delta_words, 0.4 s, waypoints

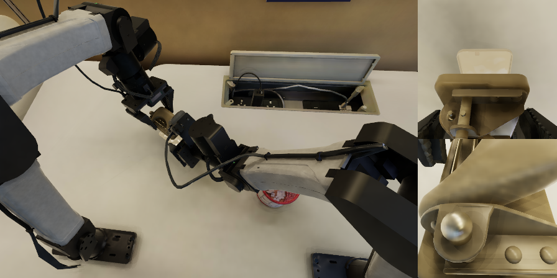R -109 508 249, -68 50 54, 62 0 79, 54. L -150 451 283, 26 94 -23, 63 2 77, 51. Camera 566, -5 90 43, 100 5 0

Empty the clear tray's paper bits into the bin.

R left 17 up 9 away 15 tipleft 1 close 40 L right 0 close 41
